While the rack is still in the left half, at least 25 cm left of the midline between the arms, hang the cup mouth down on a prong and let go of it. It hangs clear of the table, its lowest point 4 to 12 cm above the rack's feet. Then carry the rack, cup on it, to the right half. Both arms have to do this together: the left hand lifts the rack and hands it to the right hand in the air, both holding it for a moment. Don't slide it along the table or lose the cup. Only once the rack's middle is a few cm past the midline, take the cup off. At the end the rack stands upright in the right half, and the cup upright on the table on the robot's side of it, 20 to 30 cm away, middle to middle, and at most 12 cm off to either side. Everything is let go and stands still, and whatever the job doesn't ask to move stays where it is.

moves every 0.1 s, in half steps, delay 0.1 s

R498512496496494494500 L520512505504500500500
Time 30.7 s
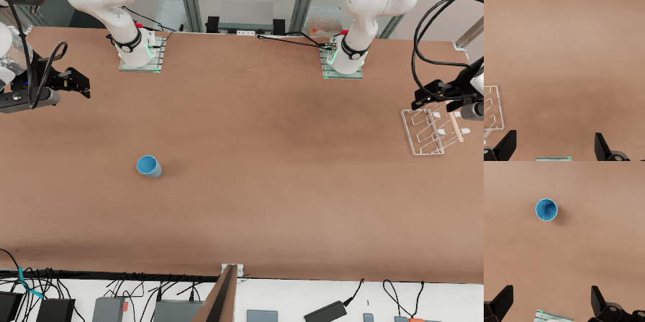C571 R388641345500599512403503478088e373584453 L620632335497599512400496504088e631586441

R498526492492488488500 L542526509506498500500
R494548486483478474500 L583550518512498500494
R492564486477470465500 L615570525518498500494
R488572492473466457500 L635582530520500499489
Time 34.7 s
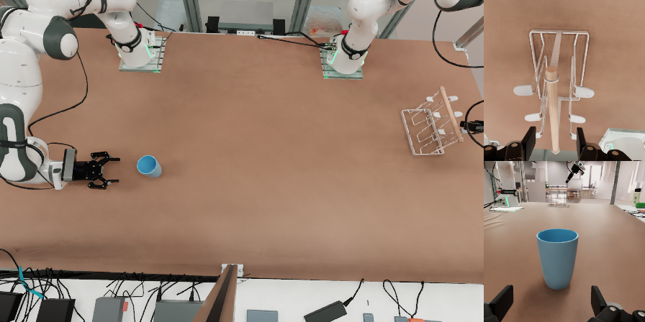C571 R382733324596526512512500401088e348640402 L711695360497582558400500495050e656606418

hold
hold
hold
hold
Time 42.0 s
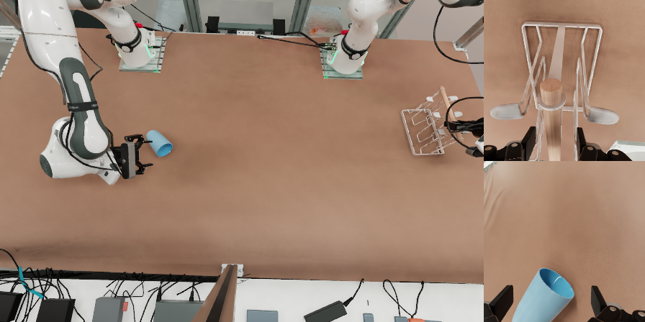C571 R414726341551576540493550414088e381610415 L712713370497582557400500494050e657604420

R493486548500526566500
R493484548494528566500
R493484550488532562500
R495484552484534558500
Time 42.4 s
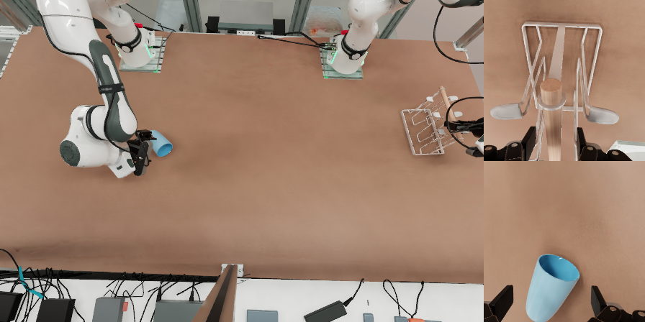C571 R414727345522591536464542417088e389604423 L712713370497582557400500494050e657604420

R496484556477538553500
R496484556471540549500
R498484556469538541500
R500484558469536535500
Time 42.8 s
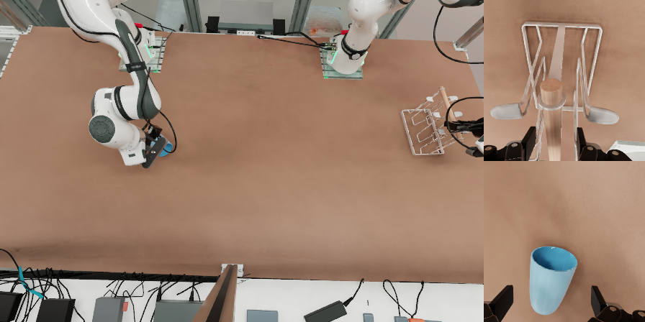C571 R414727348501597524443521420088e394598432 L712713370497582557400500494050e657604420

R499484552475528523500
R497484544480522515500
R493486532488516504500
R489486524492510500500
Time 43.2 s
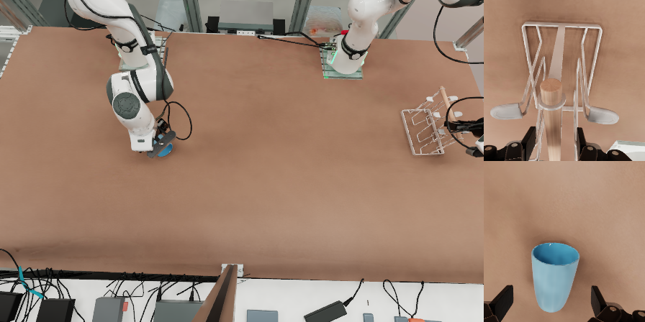C571 R415726353489599513432502426088e396594440 L712713370497582557400500494050e657604420

R489486518494508498500
R491486518496506498500
R495486520496506498500
R499488520
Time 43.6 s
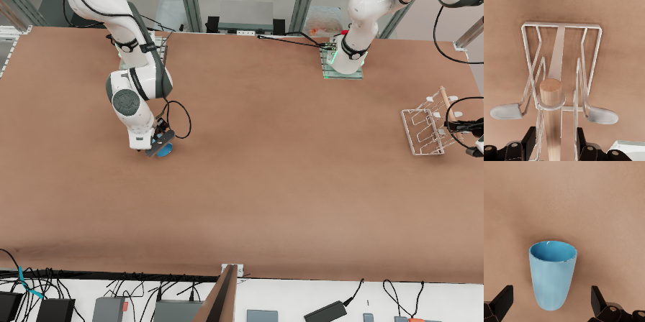C571 R414726353488599511430500428088e395593441 L712713370497582557400500494050e657604420

R500490516
R500494510
hold
hold
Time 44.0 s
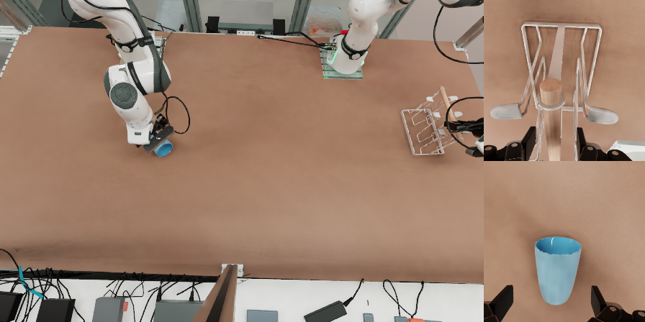C571 R414724356490599510429500429088e393591444 L712713370497582557400500494050e657604420

R498504494
R500504494
R500504494
R500504494
R500504494
R500504494
R500504494
R500504494
R500504494
R500504494
R500504494
R500504496
R500504496
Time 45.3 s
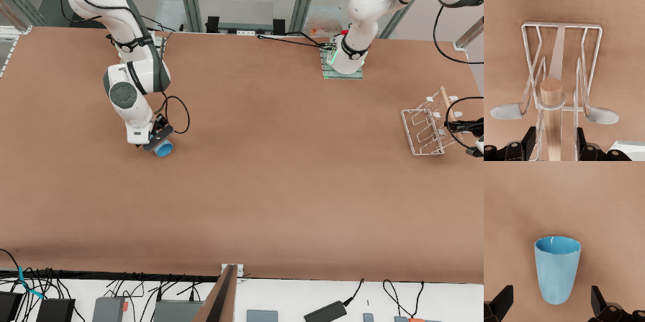C571 R414724356490599510429500429088e393591444 L712713370497582557400500494050e657604420

hold
hold
hold
hold
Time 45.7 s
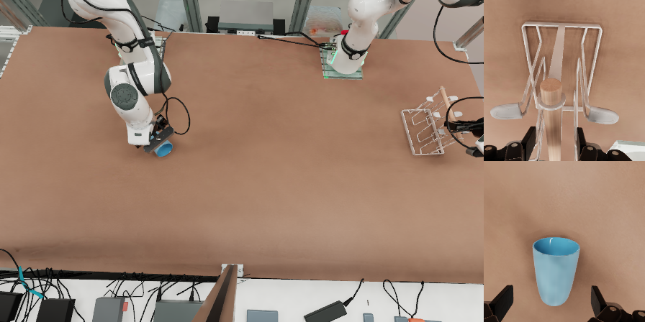C571 R414725355489599510429499429088e394592442 L712713370497582557400500494050e657604420

hold
R498524504502504500500
R498550504502508502500
R496578508504510502500
R498598510504510500500
R502600514504510498500
R504592514502508496500
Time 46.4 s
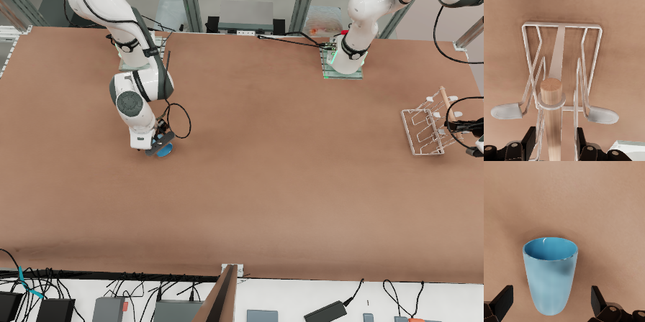C571 R412734356486598511427498431088e397595439 L712713370497582557400500494050e657604420

R506570514502506494500
R508552514502504492500
R508534512502504492500
R508524512502502492500
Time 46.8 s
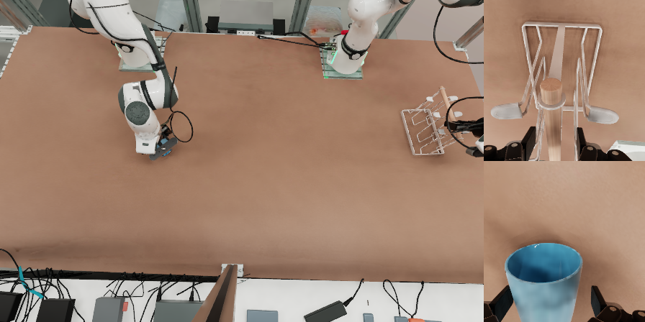C571 R411745356485598512426497433088e402600434 L712713370497582557400500494050e657604420

R510516510502502492500
R510514510502502490500
R512512510502502490500
R510510510502500490500
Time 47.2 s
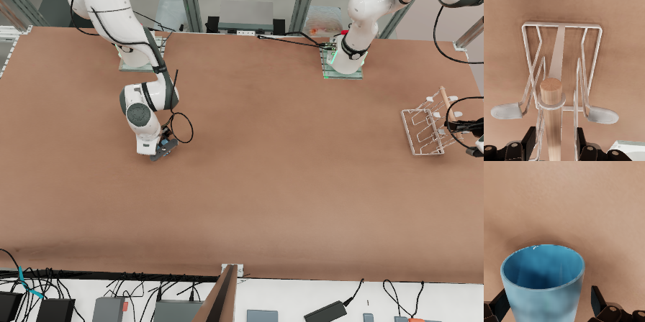C571 R410748357485598512426497433088e402601433 L712713370497582557400500494050e657604420

R510510510502500492500
R510508510502500492500
R510508510502500492500
R510508510502500492500
R510506510502500492500
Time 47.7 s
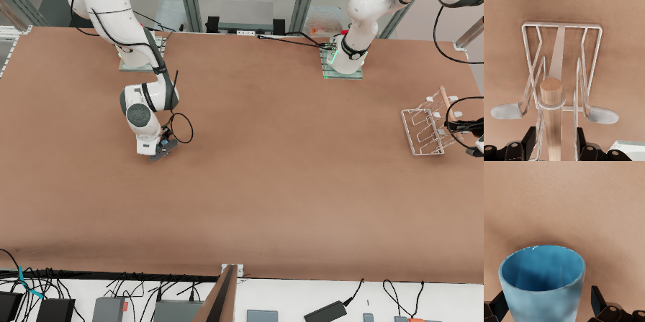C571 R411748357486598512425498433088e403601433 L712713370497582557400500494050e657604420

R508506508500500492500
R504504506
R502500506
R500498504
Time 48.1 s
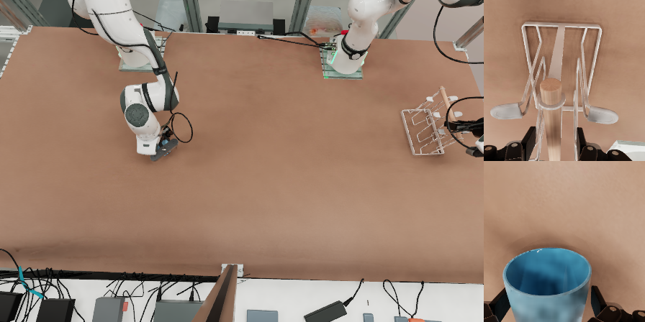C571 R411749357488599512425500433088e403601433 L712713370497582557400500494050e657604420

R502496502
R502496502
R502494502
R500494502
R500494502
R500494502
R500494502
R500494502
R500494502
R500496502
R500496502
hold
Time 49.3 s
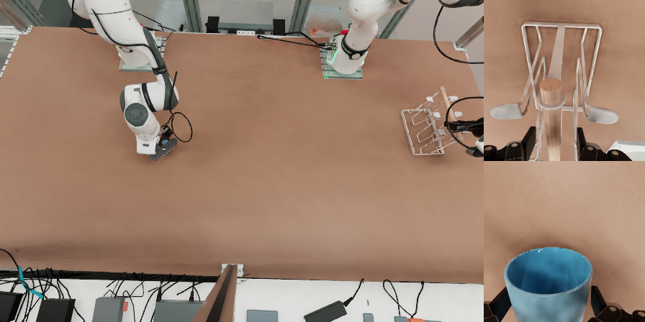C571 R412749358489599512425500433088e402601433 L712713370497582557400500494050e657604420

hold
hold
hold
hold
R500502500502500502460 L500500502500498500460
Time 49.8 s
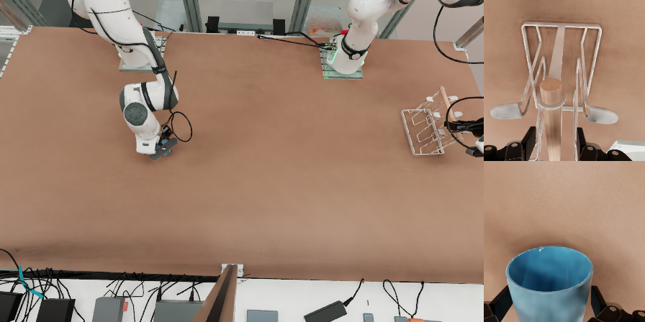C571 R412749358489599512425500433088e402601433 L712713370497582557400500494050e657604420

R500502500502500502460 L500500500500498500460
R500502500502500502460 L500500500500498500460
R498502500502500502460 L500500500500500500468
R498502500502500502460 L500502500500500500484
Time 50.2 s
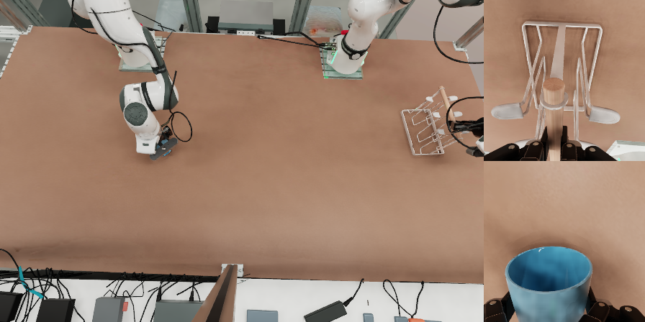C571 R412749358489599512425500433074e402601433 L712713370496582557400500494016e657604420

R500502500502500502460 L500500500500500500484
L500500500500500500484
hold
hold
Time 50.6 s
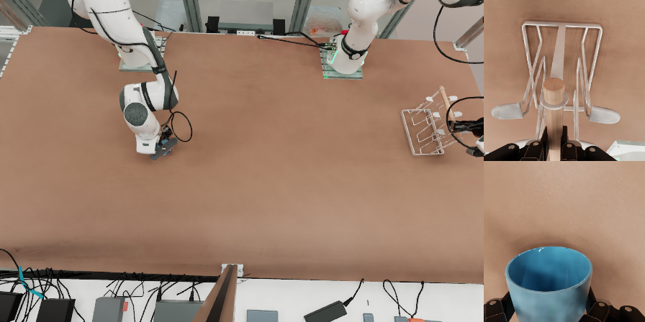C571 R412749358489599513425501434074e402601433 L712713370496582557400500494016e657604420

R500502496
R500502494
R500502494
R500502494
R498504496
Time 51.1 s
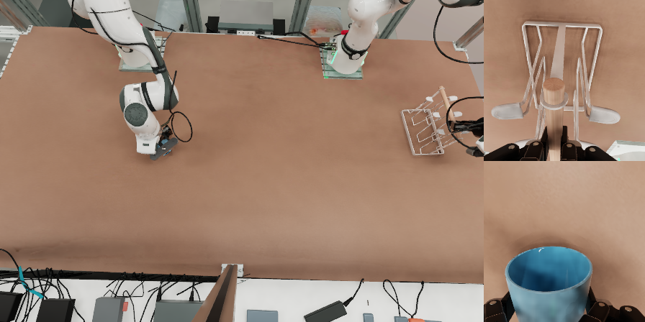C571 R412749358489599513425501434074e402601433 L712713370496582557400500494016e657604420

R498504496
R498504498
R498504498
R498504498
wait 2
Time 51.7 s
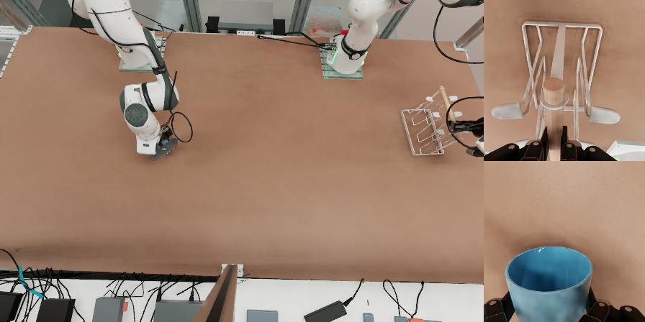C571 R412749358489598513425501433074e402601433 L712713370496582557400500494016e657604420

R498482500 L500480500
R500464500 L500460500
R510432504502504498490 L486426500
R522404507502508494490 L474396499
R548388517506520488490 L442386498
R569380526507528482490 L416388496
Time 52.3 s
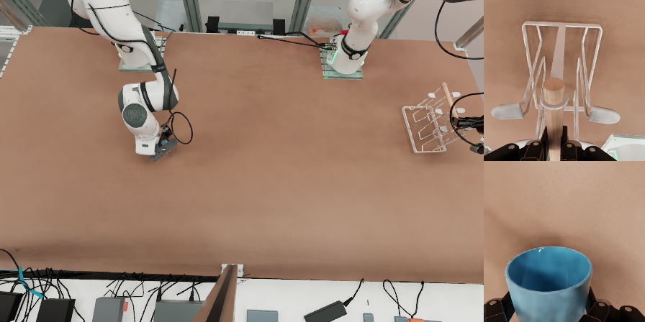C571 R414743357490598515424502435074e401600435 L710705371495582558400499493016e655601423

R599388535511540474490 L380404499
R623402541513550466490 L354422506498498496490
R641414544517556462490 L340434512
R647420544521558461490 L336440517
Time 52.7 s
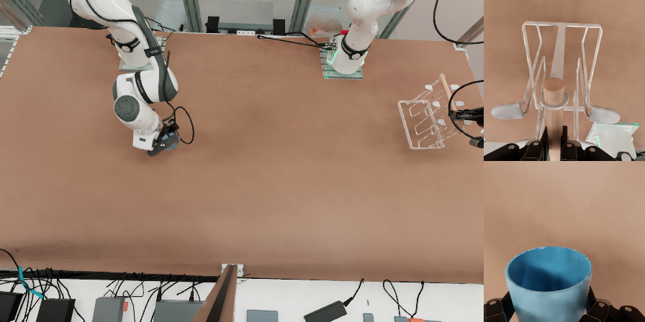C571 R430728360507597522413517454074e397595440 L689690369495582557400498494016e648593431

R649422544525560463490 L336446519
R649420540527560463490 L338450518498498494490
R647418538531558461490 L340460516498498494490
R643416536533556461490 L338466514
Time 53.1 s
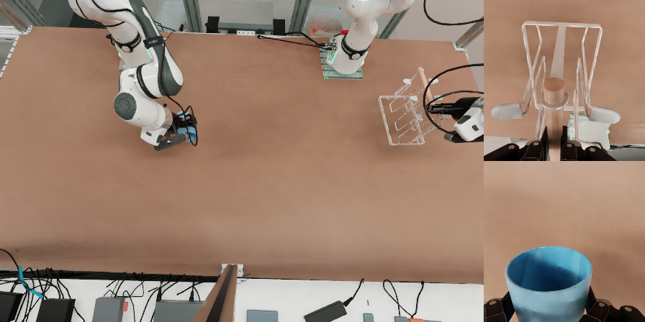C571 R452719366531591528408536484074e397594441 L664683370496582557400499495016e640588438

R639412534535556463490 L338472514
R635408532537554463490 L338474512
R635404530541554463490 L338476510
R633400528543552463490 L340476510
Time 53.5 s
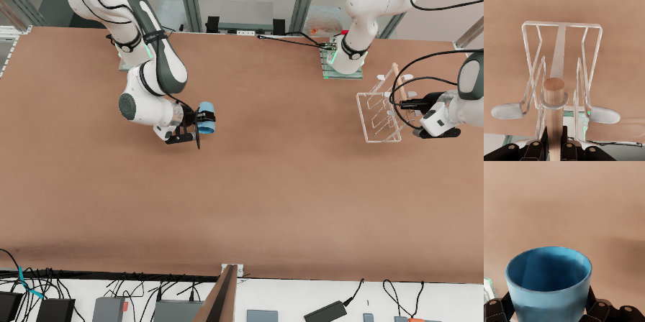C571 R471711370551580532414550512074e398594441 L640680371497583556400499495016e635586443

R627398526545550463490 L340474508
R625396525547548465490 L340474506
R621396523549544465490 L340472506
R619394523551544465490 L340472502
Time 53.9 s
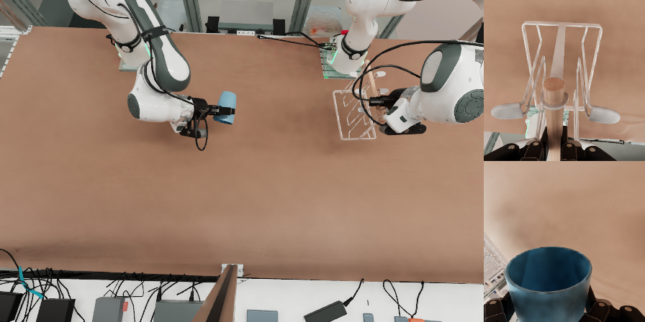C571 R492699374572561533431558543074e399594442 L614678373497583556400500495016e630585445

R617396519553542465490 L352470496
R612398515555540464490 L364470490
R608400513557536466490 L397476483
R608402509559534466490 L425482478
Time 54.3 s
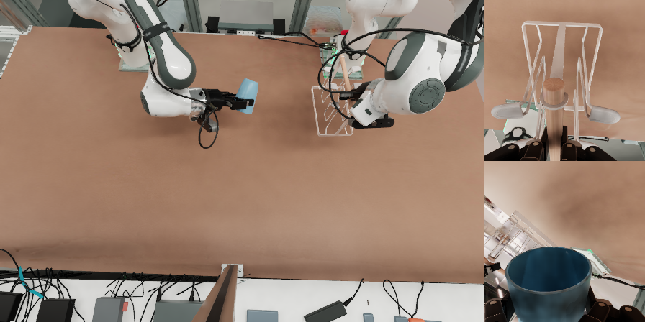C571 R513683379589535530455552572074e400594443 L590675376498583555400501496016e626585445

R606404505559532466490 L457490475502494500490
R604408501559532466490 L477494475502494502490
R602412499561528466490 L487494474504494502490
R600412497563526464490 L489494476502494500490
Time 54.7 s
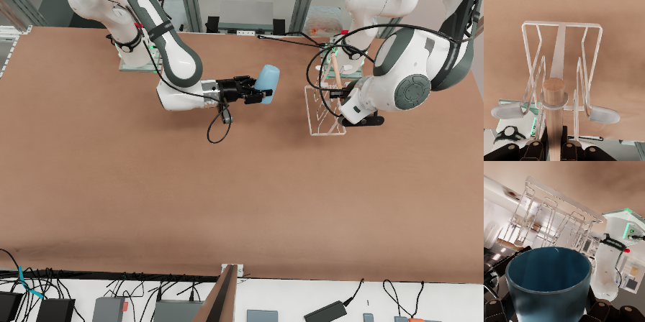C571 R528671381596514524472537589074e402595443 L586675376498583555400501496016e625585444

R600418495559524466490 L491492476502494500490
R602426493555522470490 L491492476
R608442493545518477490 L491492480
R614456493539516481490 L496494484
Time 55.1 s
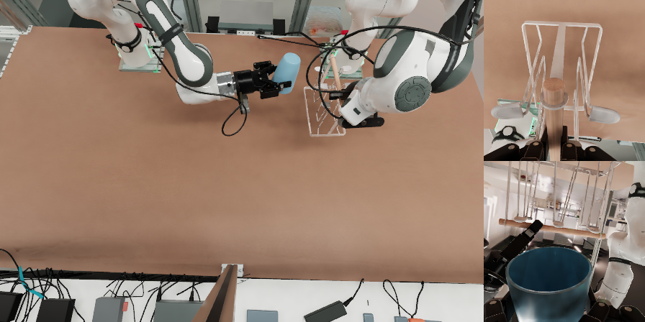C571 R543658383599492515487515598074e406598442 L585674375498583555400501494016e625586443

R624478491528512489490 L498496490
R632494490520510493490 L500496496
R628504488514508498490
R622508487510506500490 L500498504
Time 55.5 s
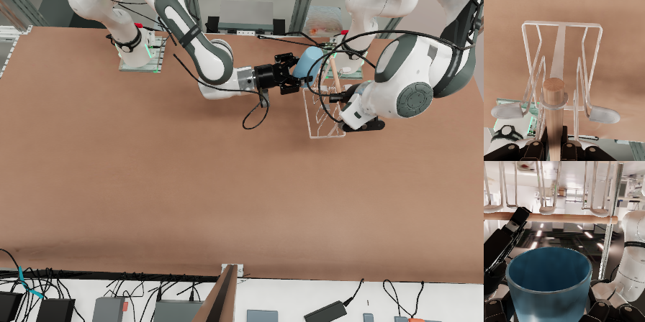C571 R562654385598483510491504600074e415605440 L584674373497583556400501493016e625587440

R596508483508506500490 L500498506
R571504480508506500490 L500498506
R543502479508508500490 L500498504
R523498479508508502490 L502500504
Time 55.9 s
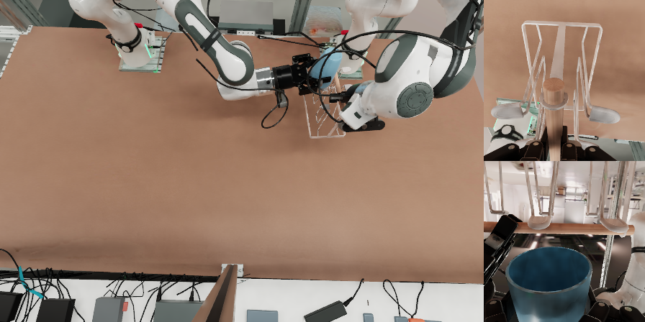C571 R573655385598483510490504599074e421612438 L584674373497583556400501493016e625587440

R512496484508508502490 L502500504
R508494486508506502490 L502500504
R506494488508506502490 L502500504
R506496490508506502490 L502500504
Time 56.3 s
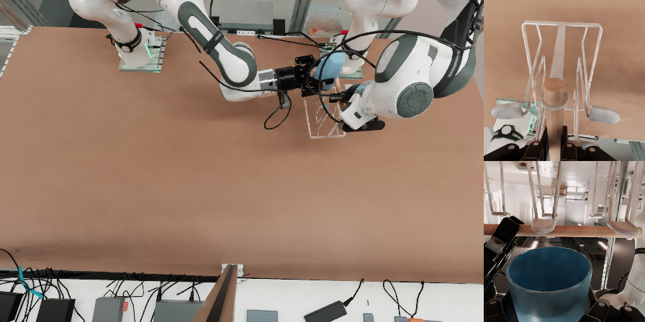C571 R575656384598482509491503600074e423614437 L584674373497583556400501493016e625587440

R504496492506506502490 L502500504
R504498496 L502500504
L502500504
L502500504
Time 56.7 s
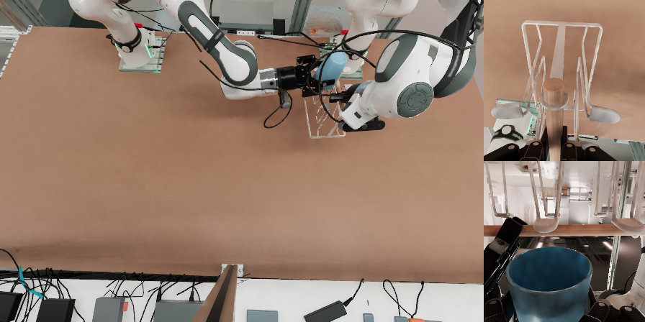C571 R576655383598483506494500600074e423614437 L584674373497583556400501493016e625587441

L502502504
L500502504
hold
hold
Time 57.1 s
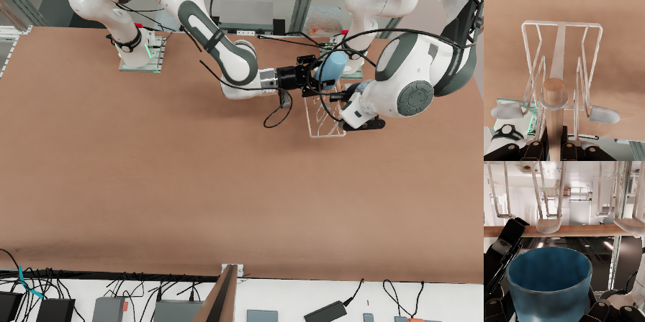C571 R576655383598483506494500600074e423614437 L585674373497583556400501493016e625587441

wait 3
R500512500
R500524500496502500490
R502550500
R502574500494502498490
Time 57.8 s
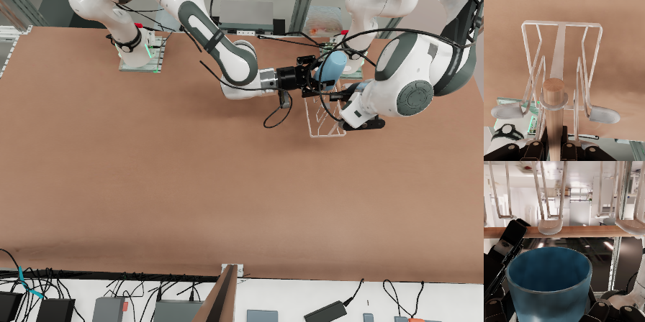C571 R576656383598483506494499600074e423614437 L585674374497583556400501493016e625587441

R502592500494502498490
R502596500494502496490
R502594500494500494490
R504588498494500494490
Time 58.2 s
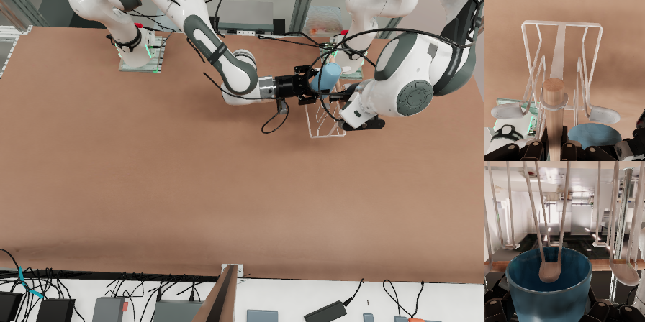C571 R576672383599486505495500600074e426620435 L584674373497583556400501493016e625587441

R504576494494500492490
R504566492496500492490
R502550490496500492490
R502540492496500492490
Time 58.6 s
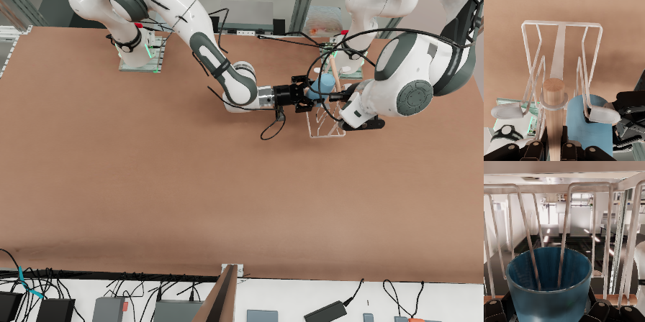C571 R576684383599486505495499600074e428626433 L584674373497583556400501493016e625587441

R500524492494500492490
R500514494494500492490
R500504496494500492490
R498498496496500492490
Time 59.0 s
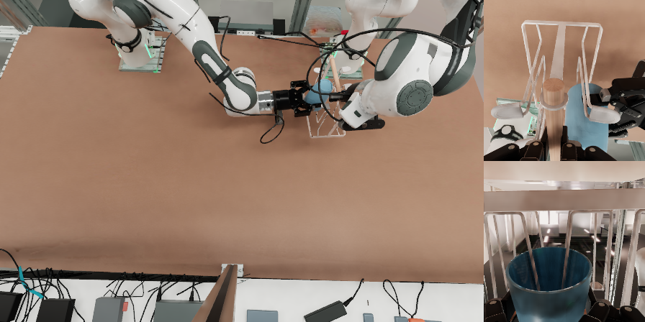C571 R577688383599486505495500600074e429629432 L584674373497583556400501493016e625587441

R498496498496500492515
R498494498496500492515
R498496498496500492515
R496496496496500494509
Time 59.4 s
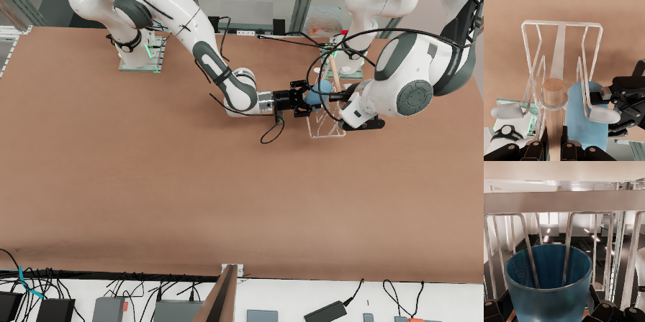C571 R577688383599485505495500600089e429630431 L584674373497583556400501493016e625587441

R496500496496500494500
R498502496
hold
hold
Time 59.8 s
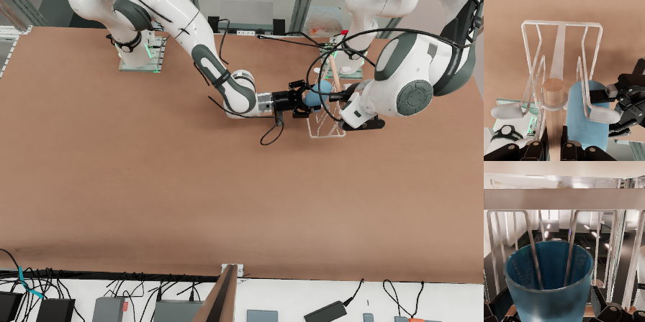C571 R576688382598482505495502600089e429631430 L584674373497583556400501493016e625587441

R502500506
R500498506
R500498504
hold
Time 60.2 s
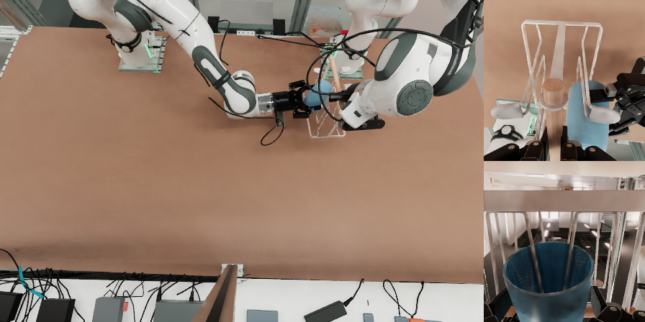C571 R577688382598482505495502600089e429631430 L584674373497583556400501493016e625587441

hold
R490500502
R482502502
R460502501
R438502500
R418500502
R404494505
R400490511
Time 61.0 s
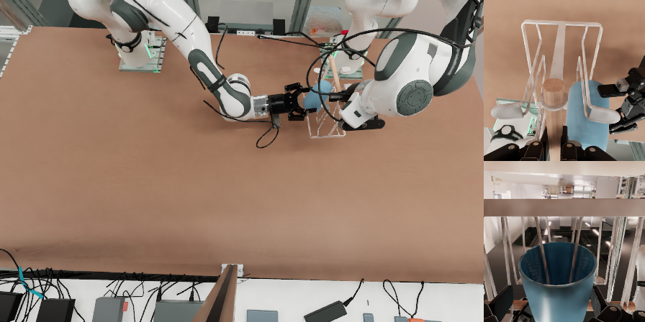C571 R570689379598480504496502600089e426628428 L584674373497583556400501493016e625587441

R400488517498498506500
R417488524498496506500
R431490526498496506500
R453490527500494506500
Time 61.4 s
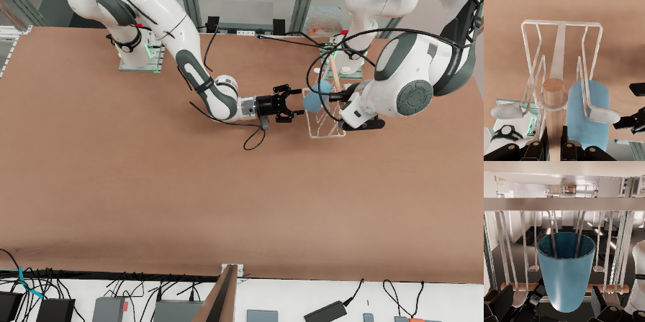C571 R559689378598480503497502600089e421623427 L584674373497583556400501493016e625587441

R467492527500494506500
R477494525500494504500
R481494523500496504500
R481494521498496504500e492476512
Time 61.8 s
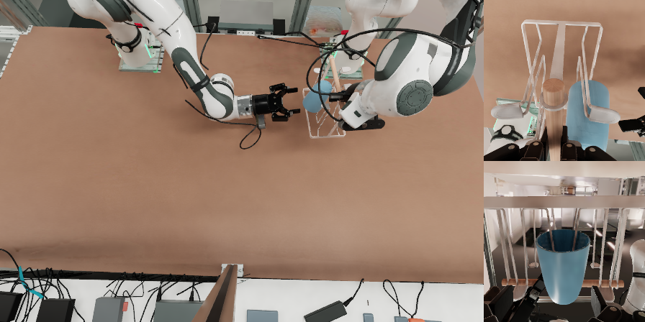C571 R558688379598481503497502600089e420620428 L584674373497583556400501493016e625587441

R481494519
R480494517
R484494510
R490496506
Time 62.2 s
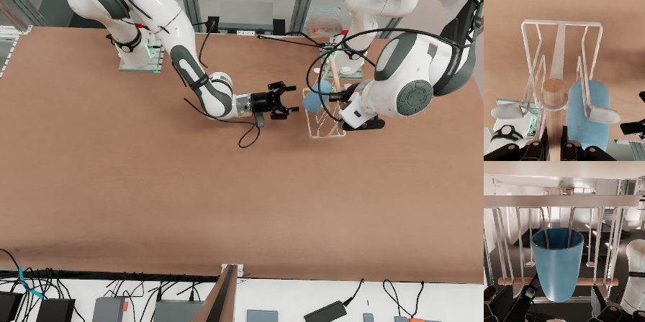C571 R556688381598482504496502600089e419619428 L584674373497583556400501493016e625587441

hold
hold
R506506500
R506506500
